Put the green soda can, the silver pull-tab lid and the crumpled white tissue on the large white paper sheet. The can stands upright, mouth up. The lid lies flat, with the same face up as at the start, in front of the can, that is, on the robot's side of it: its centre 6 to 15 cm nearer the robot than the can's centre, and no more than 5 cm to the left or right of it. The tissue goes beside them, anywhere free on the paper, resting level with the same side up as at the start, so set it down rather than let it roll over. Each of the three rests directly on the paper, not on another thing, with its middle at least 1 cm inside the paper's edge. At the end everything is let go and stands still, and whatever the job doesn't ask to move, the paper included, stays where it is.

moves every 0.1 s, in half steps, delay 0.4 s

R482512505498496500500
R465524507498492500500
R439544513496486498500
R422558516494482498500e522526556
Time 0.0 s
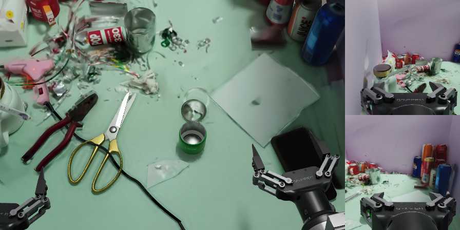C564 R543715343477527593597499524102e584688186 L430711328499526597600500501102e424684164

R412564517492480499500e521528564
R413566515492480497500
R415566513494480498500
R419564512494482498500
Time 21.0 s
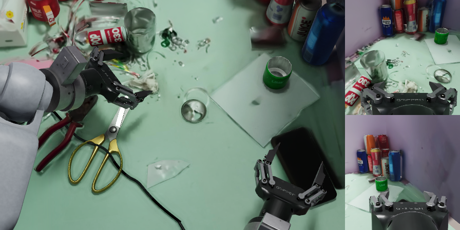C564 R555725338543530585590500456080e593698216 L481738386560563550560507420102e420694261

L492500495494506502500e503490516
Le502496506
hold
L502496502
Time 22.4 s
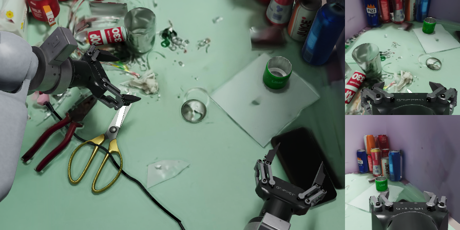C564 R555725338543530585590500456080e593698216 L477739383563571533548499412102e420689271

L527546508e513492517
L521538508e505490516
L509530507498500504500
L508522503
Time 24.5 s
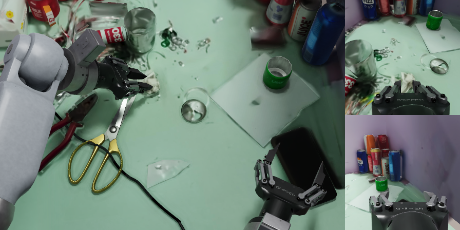C564 R555725338542530585590500456080e593698216 L485747386559574533550498413027e425687275

L504490504
L504490504
L504492504
L502496502
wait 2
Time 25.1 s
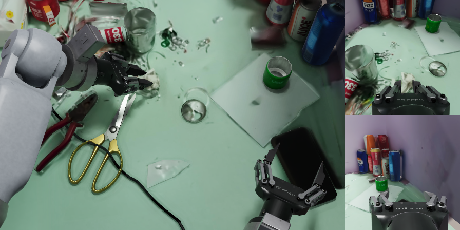C564 R555725338543530585590500456080e593698216 L485744387559574533550499413027e423686276

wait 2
L526500500502498498490
L550500502
L587502497500498494490
L602502498502496494490
L615506495502494494490
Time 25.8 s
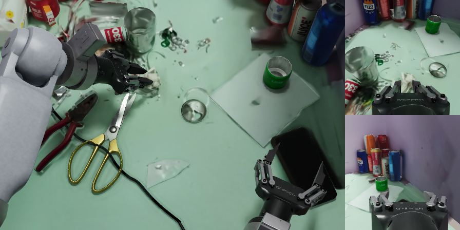C564 R555725338542530585590500456080e593698216 L486744388559573534550500413026e424686276

L613504497502494494490e548508502
L611504497502496494490e544500506
L603508496502496496490
L594506498
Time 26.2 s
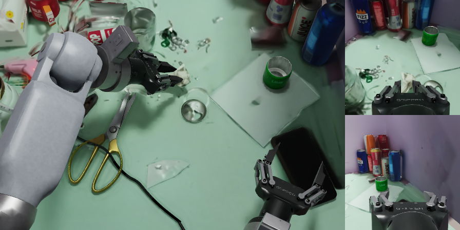C564 R555725338542530585590500456080e593698216 L504743388561570537552500415026e432688276

L583512497498496496490
L548530502498496504490
L526546498497500510490
L506542498497500508490
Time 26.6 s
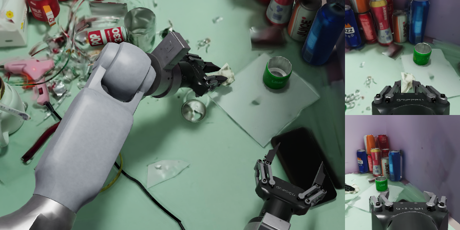C564 R555725338542530585590500456080e593698216 L527742388562566541555500417026e442689277

L494534500498500506490
L494518502
L494508504
L496502502
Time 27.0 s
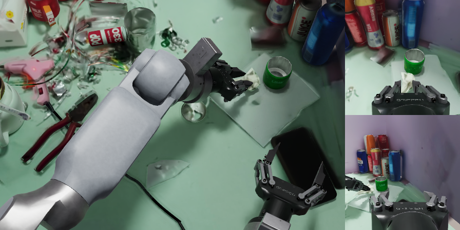C564 R555725338542530585590500456080e593698216 L538747388561568541557499418026e444684282

L496504500
L496502500
L498502500
hold
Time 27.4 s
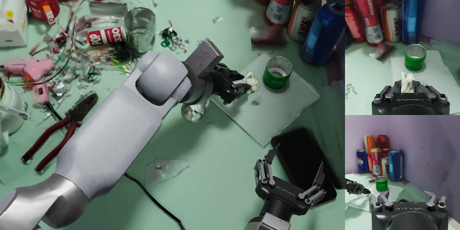C564 R555725339542530585590500456080e593698216 L538750388560569541557499418026e444682284

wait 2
L498502500500500500527
L498500500500500500527
L494484496502500498520
L489468491502498494505e456502494
L470458478507486491525e427526462
L451458464511478491525
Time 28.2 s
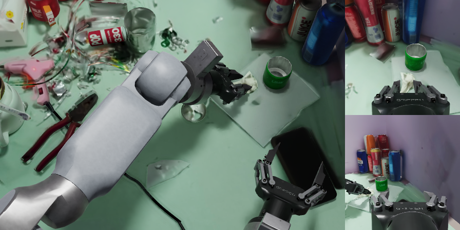C564 R555725339542530585590500456080e593698216 L537750388560569541557499418047e441683283

L454478446509474489517
L456488450507468491500
L448498450507466493500e463546407
L442500449507466493500e459536410
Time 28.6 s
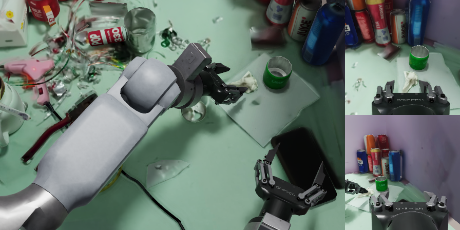C564 R555725339542530585590500456080e593698216 L529745385558565549565500424071e433687276

L436504447506468494500
L442502443506470494500
L447500456506474494500
L459498467504480496500e474504454
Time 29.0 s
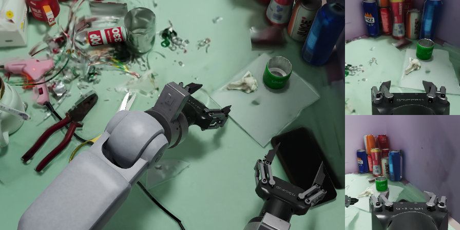C564 R555725339542530585590500456080e593698216 L519746377548560564580500440075e425697259

L479496484502490498500e475496488
L496494496
L504492502
L502494504
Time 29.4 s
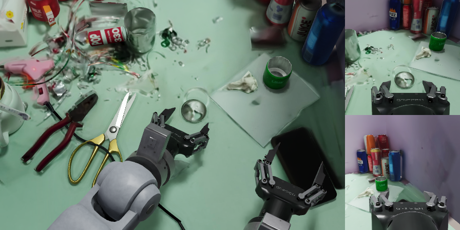C564 R555725339542530585590500456080e593698216 L505748366534556575592499460075e421703242

L502494502
L502496502
hold
hold
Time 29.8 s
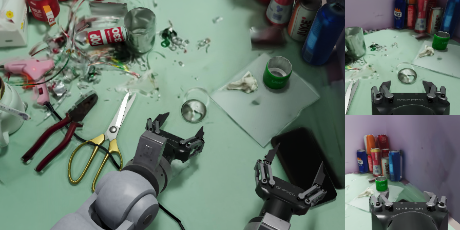C564 R555725339542530585590500456080e593698216 L505748366533556576592499460075e419702240

hold
hold
L509510515498500502500
L516522527494500502500
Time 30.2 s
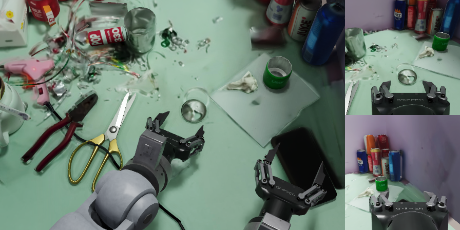C564 R555725339542530585590500456080e593698216 L505747366533556576592499460075e419702241

L517530533492500503500e512488555
L512534531492500505500e505482561
L506524527496500506500
L505518516
L502512506498500502470
L500506502498500500470e491490515
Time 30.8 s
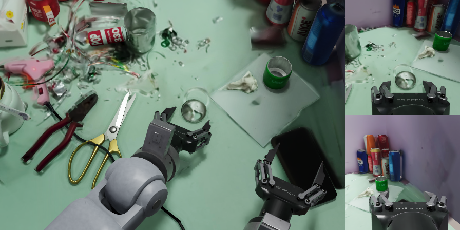C564 R555725339542530585590500456080e593698216 L509751371533559574592498460075e422701248

L498502500498500500478e489492513
L494504500500500502493
L496506500500500502493
L496506500500500502493
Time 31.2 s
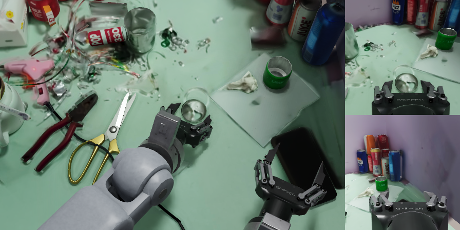C564 R555725339542530585590500456080e593698216 L510753374532561573592499460060e423700253

L498484498502500500490
L498464498506500498490
L502450500508500495490
L502448502510500495490e467484509
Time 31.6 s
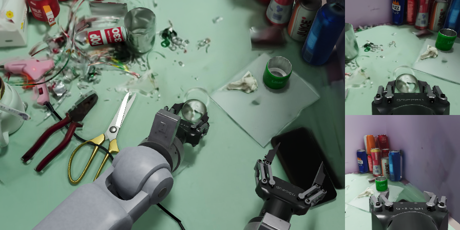C564 R555725339542530585590500456080e593698216 L510753375532561573592499460053e422699254

L500466502506500496490e473484514
L502484502
L504496500
hold
